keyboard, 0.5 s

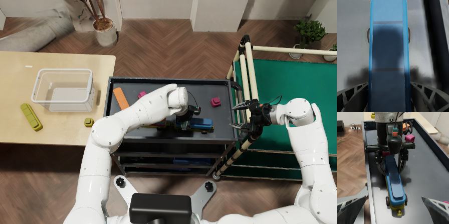R 301 903 438, -76 61 22, 25 -4 97, 66. L 129 1060 485, 34 94 -2, -7 1 -100, 42. Camera 1199, 2 89 45, 100 -3 0

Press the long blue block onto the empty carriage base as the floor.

L> a1 f15 x42
